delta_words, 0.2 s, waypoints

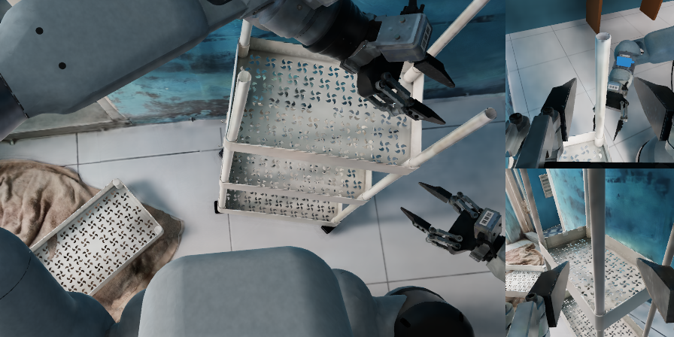R 292 928 148, -77 22 60, 63 10 77, 59. L 229 595 213, 83 46 -32, -33 -6 -94, 50. Camera 1395, 0 98 21, 100 0 0

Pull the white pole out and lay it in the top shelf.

R left 19 down 5 away 13 tipleft 1 close 10 L right 18 down 13 near 11 tipaway 0 open 1
